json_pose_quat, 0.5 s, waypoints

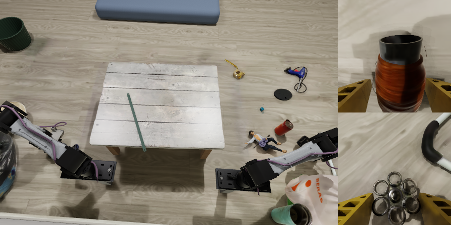R 267 -802 44, 52 -47 -72, -69 -73 -2, 60. L 152 650 22, 1 25 -97, -8 -96 -25, 70. Camera -138 -19 1137, 45 2 -89, 6 -100 1
{"right": {"position": [0.267, -0.802, 0.044], "rotation": [0.130, 0.860, -0.345, 0.353], "gripper": 0.060}, "left": {"position": [0.152, 0.650, 0.022], "rotation": [0.128, -0.991, 0.040, -0.002], "gripper": 0.070}}

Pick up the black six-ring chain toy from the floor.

{"right": {"position": [0.276, -0.818, 0.071], "rotation": [0.148, 0.852, -0.334, 0.374], "gripper": 0.049}, "left": {"position": [0.151, 0.650, 0.022], "rotation": [0.127, -0.991, 0.040, -0.005], "gripper": 0.072}}
